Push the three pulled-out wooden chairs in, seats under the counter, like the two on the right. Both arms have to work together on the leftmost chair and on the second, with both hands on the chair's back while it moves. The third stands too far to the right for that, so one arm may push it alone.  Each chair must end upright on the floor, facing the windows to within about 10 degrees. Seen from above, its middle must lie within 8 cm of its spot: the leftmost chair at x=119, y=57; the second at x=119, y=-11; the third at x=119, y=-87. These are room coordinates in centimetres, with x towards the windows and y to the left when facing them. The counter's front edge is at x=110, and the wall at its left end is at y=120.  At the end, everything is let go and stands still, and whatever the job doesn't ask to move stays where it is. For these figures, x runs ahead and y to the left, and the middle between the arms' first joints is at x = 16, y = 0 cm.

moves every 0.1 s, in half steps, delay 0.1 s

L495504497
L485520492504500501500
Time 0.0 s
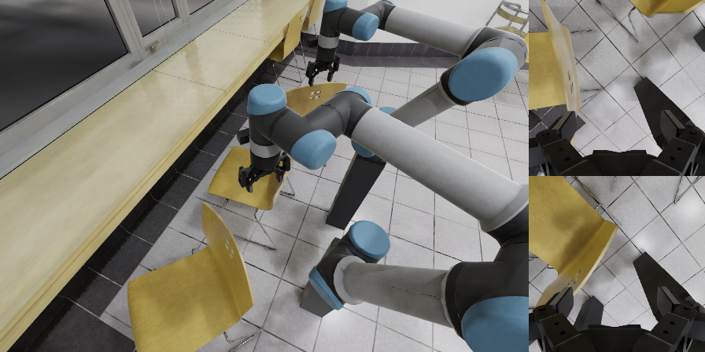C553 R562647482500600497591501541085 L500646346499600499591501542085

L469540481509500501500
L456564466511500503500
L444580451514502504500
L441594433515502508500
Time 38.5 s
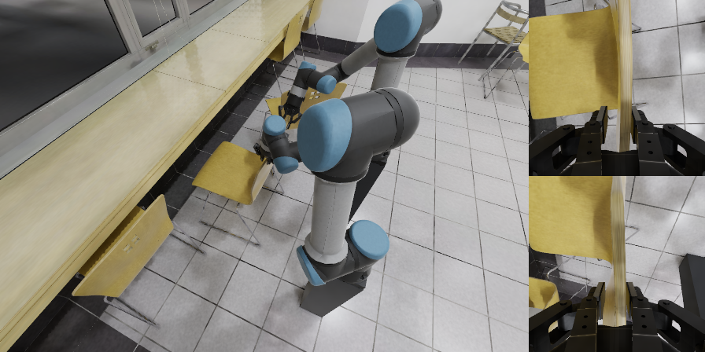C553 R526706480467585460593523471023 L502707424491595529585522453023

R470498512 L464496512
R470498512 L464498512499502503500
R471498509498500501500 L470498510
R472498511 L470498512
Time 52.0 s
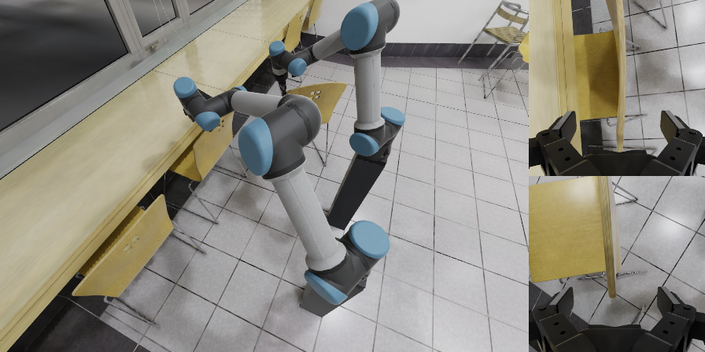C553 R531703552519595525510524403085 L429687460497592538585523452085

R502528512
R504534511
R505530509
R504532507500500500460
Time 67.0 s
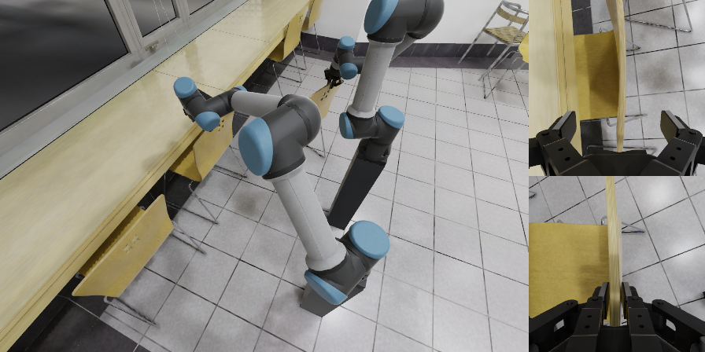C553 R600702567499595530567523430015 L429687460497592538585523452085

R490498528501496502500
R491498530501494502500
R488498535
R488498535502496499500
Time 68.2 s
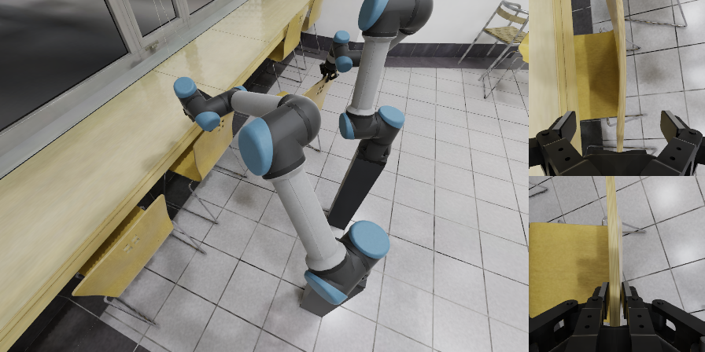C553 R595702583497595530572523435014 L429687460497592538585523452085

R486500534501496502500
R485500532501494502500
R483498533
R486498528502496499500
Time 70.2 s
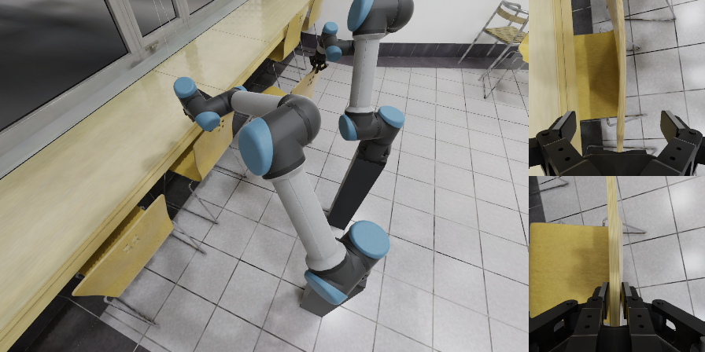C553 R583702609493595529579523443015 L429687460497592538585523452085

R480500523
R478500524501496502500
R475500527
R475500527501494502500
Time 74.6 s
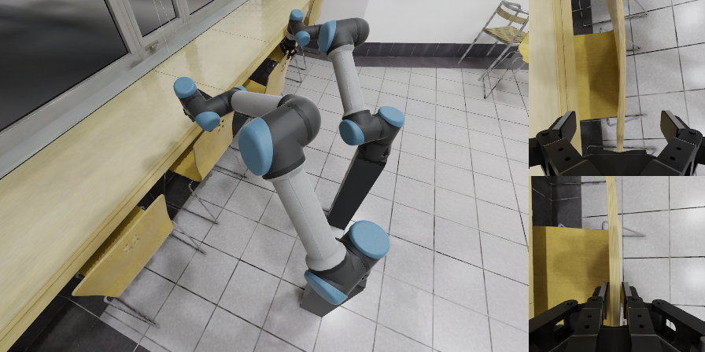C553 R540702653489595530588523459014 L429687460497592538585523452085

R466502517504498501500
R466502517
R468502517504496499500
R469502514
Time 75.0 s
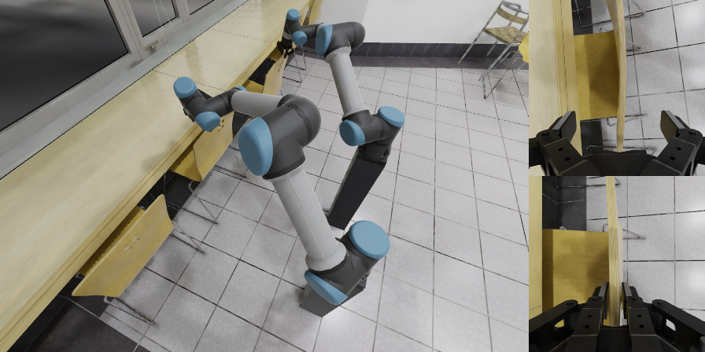C553 R535702657489594531589523460014 L429687460497592538585523452085

R470504512
R472504511503498501500
R474504510
R475502508
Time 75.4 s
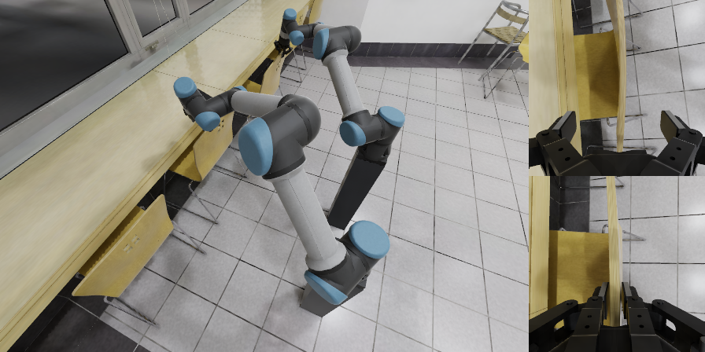C553 R531702659489594533589523462014 L429687460497592538585523452085

R477502507502498499500
R478502505
R480504504
R480504504503498501500
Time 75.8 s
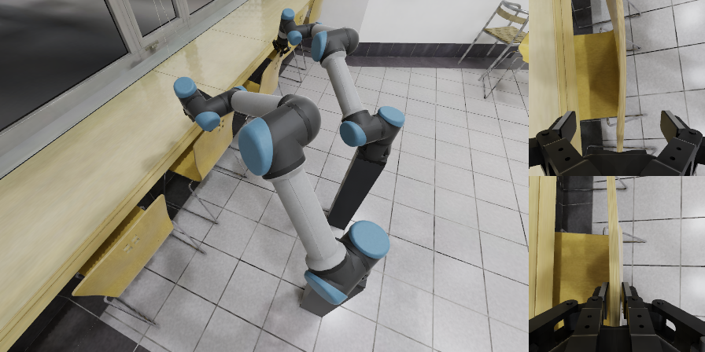C553 R529702661490594534590523463014 L429687460497592538585523452085

R480504504
R482502504
R484504503
R484504501
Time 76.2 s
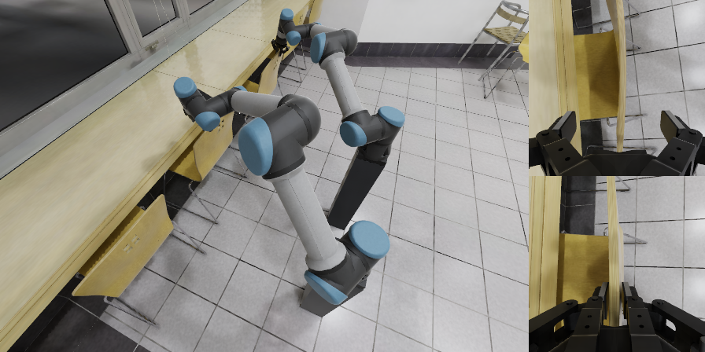C553 R527702662489593535590524463014 L429687460497592538585523452085

R484504501
R485504500502500499500
R487504500
R487504500
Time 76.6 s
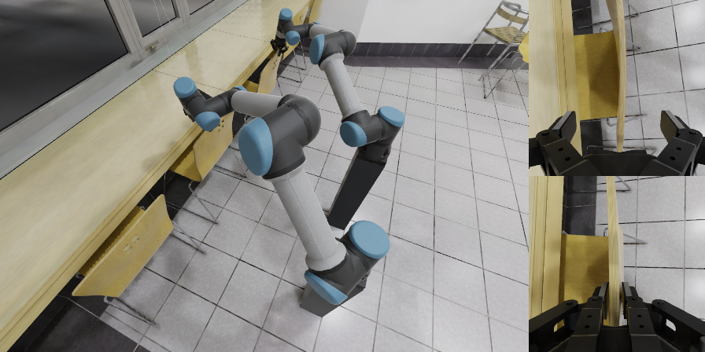C553 R526702663489593535590524463014 L429687460497592538585523452085

R487504500
R485504500
R487504500
R487504500
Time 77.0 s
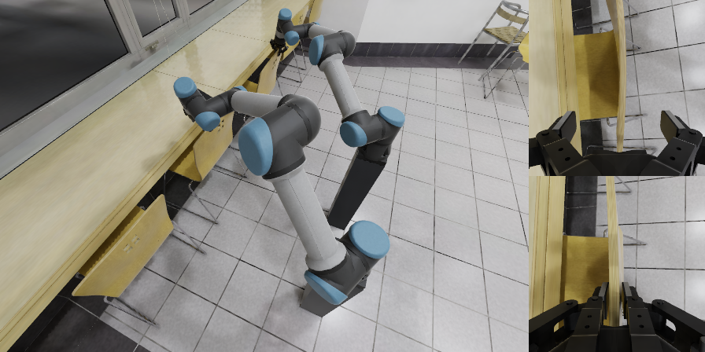C553 R525702664490593536590524463014 L429687460497592538585523452085

R487504500502498499500
R487504500
R487504500
R487504500
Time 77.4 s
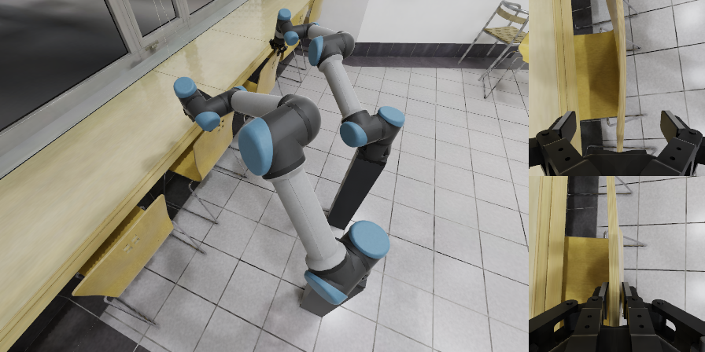C553 R524701664490593536590524464014 L429687460497592538585523452085

R487504500
R489504497
R491504497
R492504496
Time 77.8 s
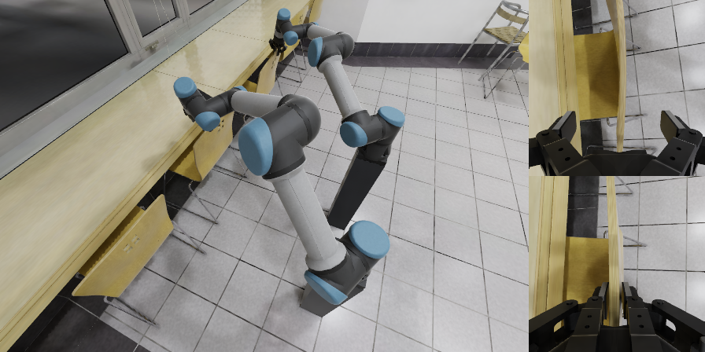C553 R523701665490593536590524464014 L429687460497592538585523452085

R492504496
R492504496
R492504496
R492504496
R494504496
R495504497
R495504497
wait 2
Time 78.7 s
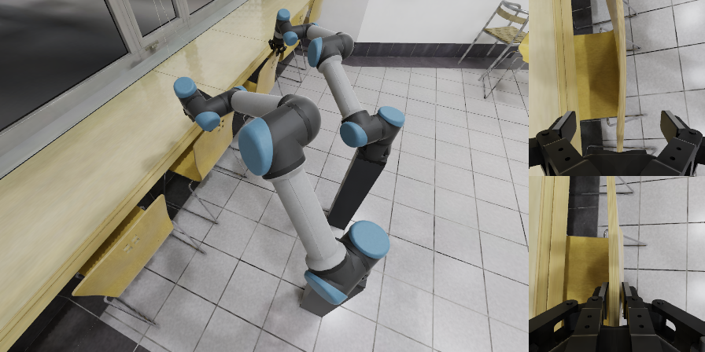C553 R523702664490593536590524464014 L429687460497592538585523452085

hold
hold
R499500498500500500540
R499498498500500500540
R501486496500500500540
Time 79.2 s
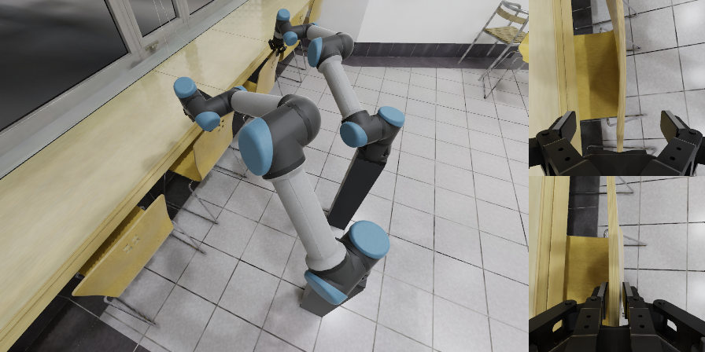C553 R522702664490593536590524464022 L429687460497592538585523452085

R504472494500500500540
R508462493500500500540
R509470495500500500532
R509470495500500500520
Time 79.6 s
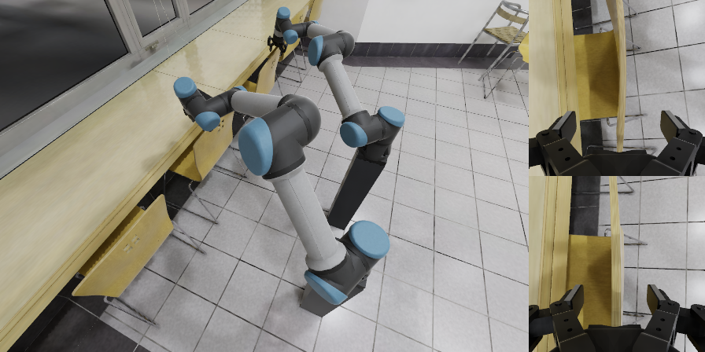C553 R522699663489593536590524464071 L429687460497592538585523452085

R511468494500500500508
R513462494
R511470496
R512470498
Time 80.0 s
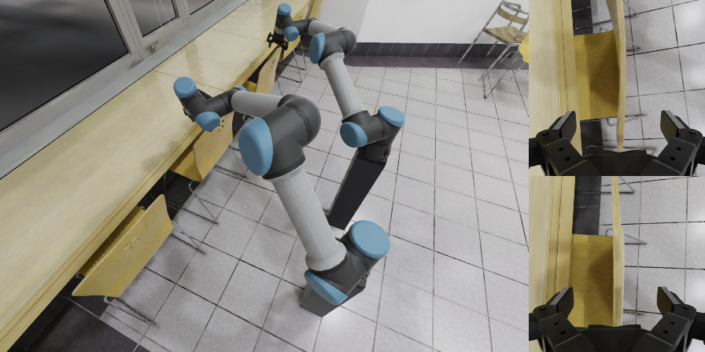C553 R522694661489593536590524465085 L429687460497592538585523452085

R513468496
R515462495
R514470498
R514470498
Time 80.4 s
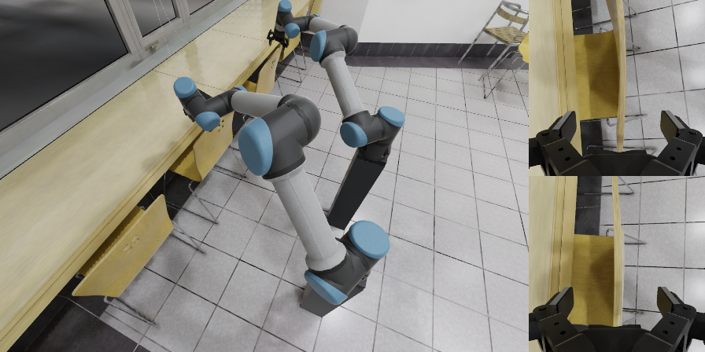C553 R523689660489593536590524465085 L429687460497592538585523452085

R515468495
R515460495
R514468498
R513480500
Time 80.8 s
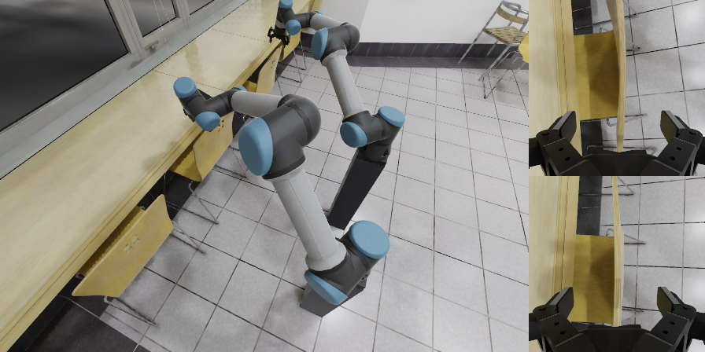C553 R524685659489593536590524465085 L429687460497592538585523452085

R511490503
R512492505
R510492505
R510492505
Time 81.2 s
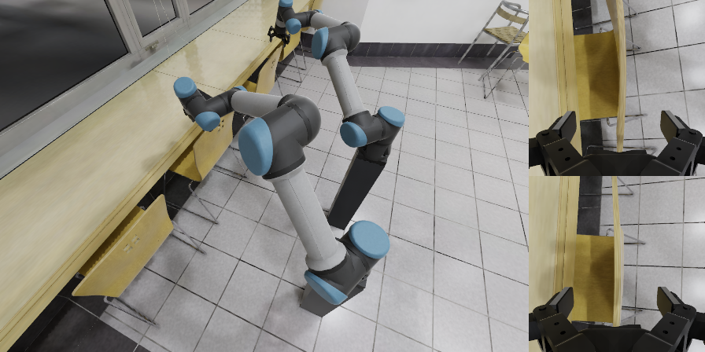C553 R524684658489593536590524465085 L429687460497592538585523452085

R508494504
R505496503
R503496501
hold
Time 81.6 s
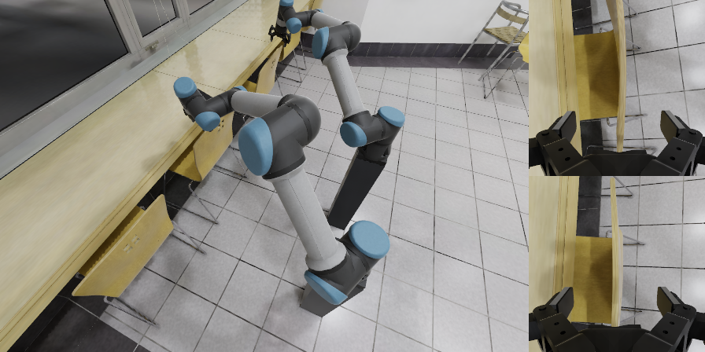C553 R525683659489593536590524464085 L429687460497592538585523452085

hold
hold
hold
hold
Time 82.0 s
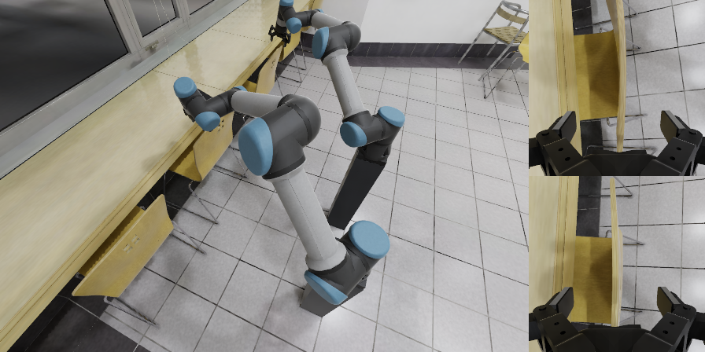C553 R525683659489593536590524464085 L429687460497592538585523452085

hold
hold
hold
hold
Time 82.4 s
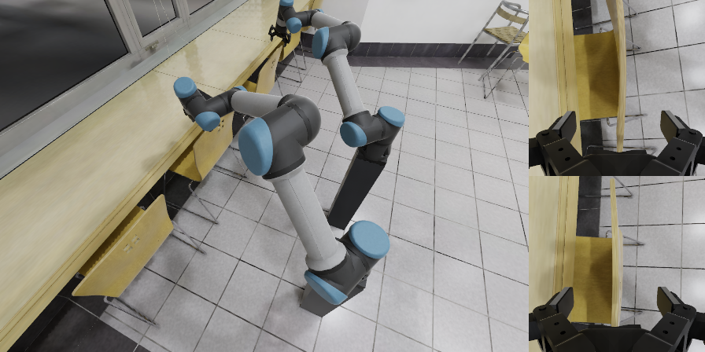C553 R525683659489593536590524464085 L429687460497592538585523452085

hold
hold
hold
hold
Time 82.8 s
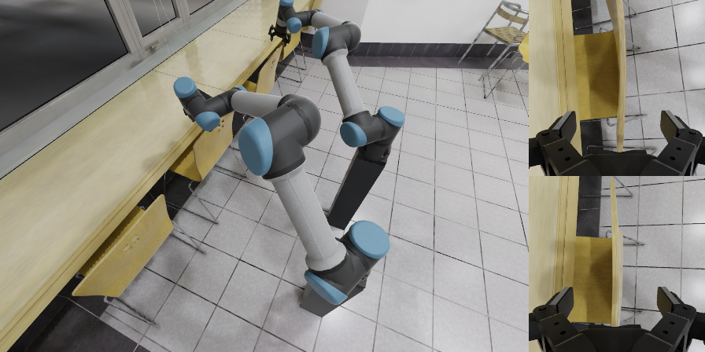C553 R525683659489593536590524464085 L429687460497592538585523452085

done
